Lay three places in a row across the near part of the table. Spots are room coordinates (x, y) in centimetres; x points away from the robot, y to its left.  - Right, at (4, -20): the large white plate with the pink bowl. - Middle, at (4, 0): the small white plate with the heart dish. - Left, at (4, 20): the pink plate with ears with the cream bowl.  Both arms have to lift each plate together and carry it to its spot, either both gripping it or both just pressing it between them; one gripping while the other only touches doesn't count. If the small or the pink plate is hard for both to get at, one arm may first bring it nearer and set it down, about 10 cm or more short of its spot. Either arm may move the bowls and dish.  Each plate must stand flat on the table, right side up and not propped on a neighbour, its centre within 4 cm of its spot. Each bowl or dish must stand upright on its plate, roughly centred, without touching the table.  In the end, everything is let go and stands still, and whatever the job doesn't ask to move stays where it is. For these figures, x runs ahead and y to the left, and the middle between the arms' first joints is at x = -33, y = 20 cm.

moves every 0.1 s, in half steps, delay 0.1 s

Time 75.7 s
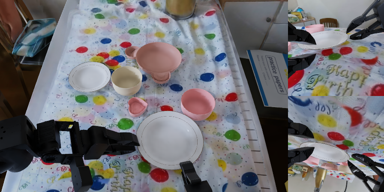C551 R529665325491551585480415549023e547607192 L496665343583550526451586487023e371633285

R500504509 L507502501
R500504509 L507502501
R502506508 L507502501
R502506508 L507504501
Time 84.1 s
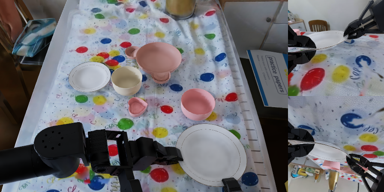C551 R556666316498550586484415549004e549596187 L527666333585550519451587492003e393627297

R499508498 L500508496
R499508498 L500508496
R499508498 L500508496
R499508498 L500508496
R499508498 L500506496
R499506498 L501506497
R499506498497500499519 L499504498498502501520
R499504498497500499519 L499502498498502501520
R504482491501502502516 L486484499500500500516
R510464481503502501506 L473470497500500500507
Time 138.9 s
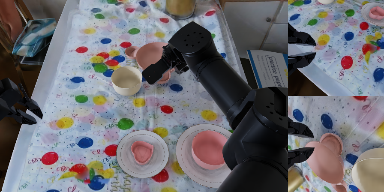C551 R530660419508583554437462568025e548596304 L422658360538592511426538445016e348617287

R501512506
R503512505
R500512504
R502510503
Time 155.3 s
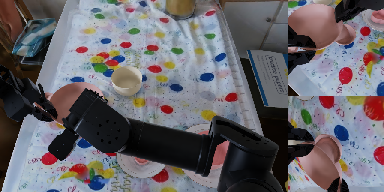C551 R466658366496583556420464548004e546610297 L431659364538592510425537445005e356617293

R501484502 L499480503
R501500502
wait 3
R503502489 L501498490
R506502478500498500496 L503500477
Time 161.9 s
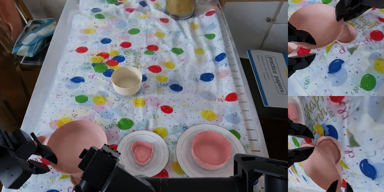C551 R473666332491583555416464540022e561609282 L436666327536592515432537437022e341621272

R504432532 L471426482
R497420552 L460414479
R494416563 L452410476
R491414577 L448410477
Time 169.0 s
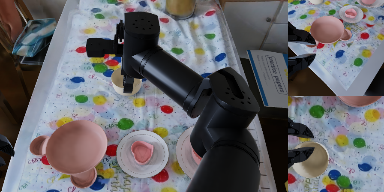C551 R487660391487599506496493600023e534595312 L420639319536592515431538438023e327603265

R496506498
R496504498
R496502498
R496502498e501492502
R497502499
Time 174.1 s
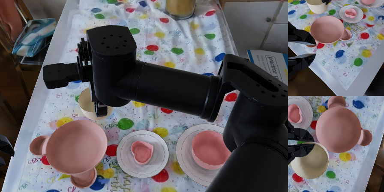C551 R470647356486599503472494596004e546587308 L420639319536592515431538438023e327603265

R490498478
R490498478500496500497
R488498475500494500497
R487498473500492500497
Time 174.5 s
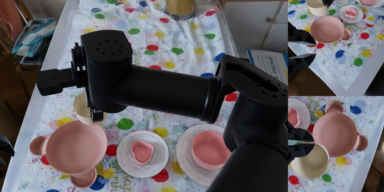C551 R468647351486599502469494595004e546587308 L420639319536592515431538438023e327603265

R488500475502494499497
R490500474502494499497
R486498471500492500497
R485496474500494500497
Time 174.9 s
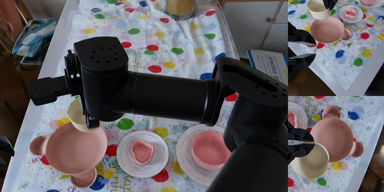C551 R465647345486599501464494593004e546587308 L420639319536592515431538438023e327603265

R488498479500496500497e498488504
R487502477500494500497e498490504
R489502476502494499497
R485504474500494500497
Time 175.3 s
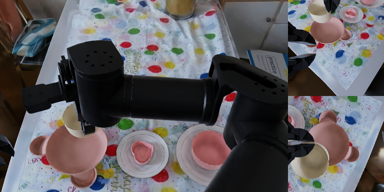C551 R463647341487599501461494592004e545586309 L420639319536592515431538438023e327603265

R485504474500494500497
R485506474500494500497
R486508471500494500497
R486508471500494500497
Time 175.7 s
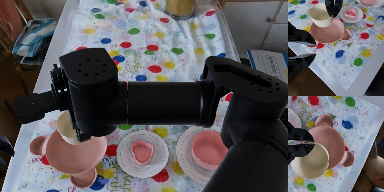C551 R461647336487599501458494591004e544586309 L420639319536592515431538438023e327603265

R489506481
R491512484
R492516486501498502497
R492520482500496500497
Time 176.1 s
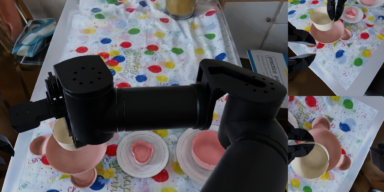C551 R459650333486599501456493590004e543587310 L420639319536592515431538438023e327603265

R493518483500496500497
R491516484
R493514488500496500497
R495514491
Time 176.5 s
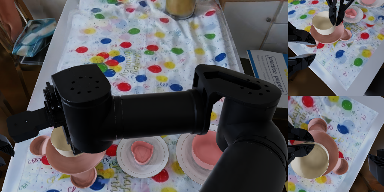C551 R457652330487599500454493589004e542589310 L420639319536592515431538438023e327603265

R496514493
R497514495
R498514497
R498512497
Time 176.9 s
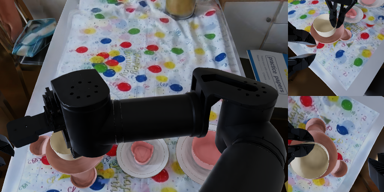C551 R457655329486599500453493588004e542590309 L420639319536592515431538438023e327603265

R498512497
R496510498
R499510498
R499510498
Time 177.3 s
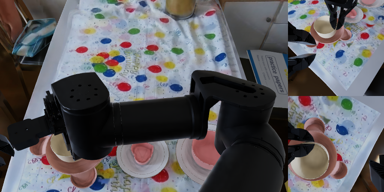C551 R457656329486599500453493588004e542591309 L420639319536592515431538438023e327603265

R499510498
R499510498
R499510498
R498510497
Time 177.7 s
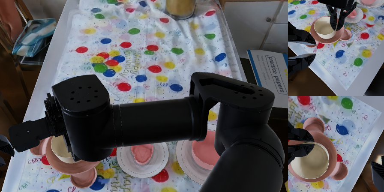C551 R457658329487599500453493588004e542592309 L420639319536592515431538438023e327603265

R497510499
R497510499
R499510498
R498508497
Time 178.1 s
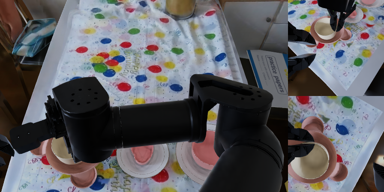C551 R457659329486599501453493588004e542593309 L420639319536592515431538438023e327603265

R498506497
R500504496
R500504496
R500504496
R500504496
R500504496
R500504496
R501504497
R501504497497500499523
R501502497497500499523
R501478497500500500519
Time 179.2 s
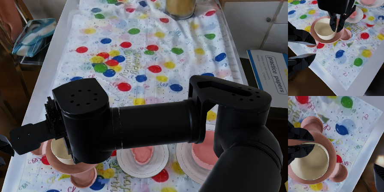C551 R457660328487599500453494588019e542592309 L420639319536592515431538438023e327603265

R502454499501500502507
R500424504
R504408507
R505400509
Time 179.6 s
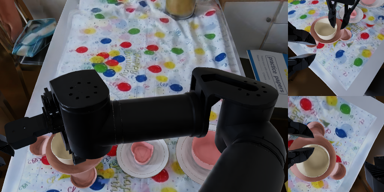C551 R457649327487599498453495588025e542588310 L420639319536592515431538438023e327603265

R507398508
R502436508
R500474509
R502494503
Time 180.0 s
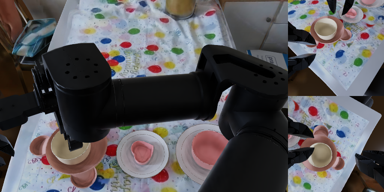C551 R458636328486599499453494588025e543581311 L420639319536592515431538438023e327603265

R499496503
R499496503
R499494503
R499494503
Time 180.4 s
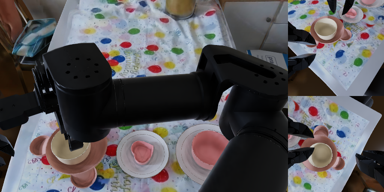C551 R458636328486599499453494588025e543581311 L420639319536592515431538438023e327603265

R499496503
R499496503
R499494503
R499494503
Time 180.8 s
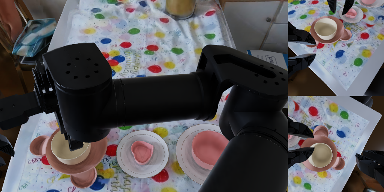C551 R458636328486599499453494588025e543581311 L420639319536592515431538438023e327603265

R499496503
R499496503
R499494503
R499494503
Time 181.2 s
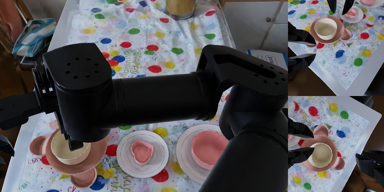C551 R458636328486599499453494588025e543581311 L420639319536592515431538438023e327603265

R499496503
R499496503
R499494503
R499494503
R499496503
R499496503
R499494503
R499494503
R499496503
R499496503
R499494503
R499494503
R499496503
R499496503
R499494503
R499494503
R499496503
R499496503
R499494503
R499494503
done
